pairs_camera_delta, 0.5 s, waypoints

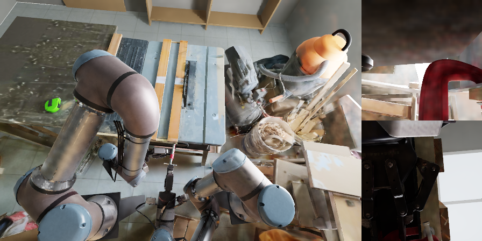R -47 209 745, 9 -92 39, 13 -38 -92, 88. L -49 162 818, 99 -9 9, 5 -41 -91, 27. Camera 751, 5 -39 -92

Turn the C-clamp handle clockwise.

R: position x=+1 y=+1 z=+0 rotation rx=-5.4 ry=+55.8 rz=-24.0 grip=+1 | L: position x=+0 y=-1 z=+0 rotation rx=+0.2 ry=+0.3 rz=+0.3 grip=-27
